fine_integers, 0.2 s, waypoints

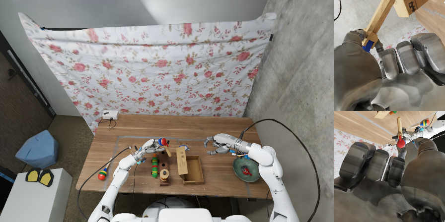R 387 -161 470, -9 58 -81, -97 -23 -6, 23, tips -57 -145 233, -53 -175 233, -29 -144 135, -8 -146 131, 11 -151 124. L 504 72 292, -29 -96 1, 93 -28 -21, 19, tips -65 151 222, -66 180 222, -32 151 125, -12 153 123, 9 160 116. Camera -103 62 1332, 67 0 -75, 0 -100 0
38670,-16145,47022,-20941,16171,6128,2347,-5651,-14535,23333,-5289,-17540,23293,-2897,-14358,13465,-767,-14609,13062,1125,-15140,12398,50440,7202,29210,13341,12340,-15775,1940,-6533,15146,22158,-6596,18020,22244,-3180,15085,12546,-1188,15333,12295,877,16016,11585

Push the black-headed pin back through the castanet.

38666,-16157,46982,-20935,16186,6103,2500,-5649,-14540,23332,-5262,-17467,23269,-2902,-14368,13453,-764,-14602,13069,1125,-15140,12398,52280,7893,26953,13485,13327,-14288,0,-6553,15100,22177,-6578,17977,22232,-3181,15089,12541,-1188,15333,12295,876,16016,11585
